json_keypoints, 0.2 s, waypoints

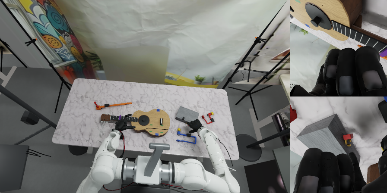R 404 -358 81, -5 34 -94, -99 -17 -1, 54, tips -1 -118 216, 20 -177 206, 12 -122 113, 25 -126 115, 25 -115 98. L 371 158 163, 22 -87 -43, 92 33 -21, 93, tips -58 107 197, -54 228 195, -9 130 109, -4 126 98, 9 126 85. Camera -80 13 1416, 50 3 -87, 7 -100 0
{"right": {"points": [410.8, -398.0, 193.9, 440.7, -351.6, 81.2, 368.2, -364.1, 80.8], "thumb": [-0.8, -118.2, 215.7], "index": [19.7, -176.9, 205.9], "middle": [12.3, -121.8, 112.7], "ring": [25.3, -125.8, 114.8], "little": [25.1, -115.0, 98.0]}, "left": {"points": [344.6, 263.2, 215.2, 422.7, 177.2, 151.1, 318.9, 139.4, 175.2], "thumb": [-58.4, 107.0, 196.6], "index": [-53.7, 228.0, 195.5], "middle": [-8.6, 130.1, 108.9], "ring": [-3.9, 126.4, 97.6], "little": [8.6, 125.7, 85.1]}}

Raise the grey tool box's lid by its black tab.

{"right": {"points": [412.0, -386.0, 196.0, 446.7, -344.4, 85.4, 391.6, -348.9, 80.3], "thumb": [10.7, -129.2, 211.9], "index": [27.4, -163.2, 198.3]}}
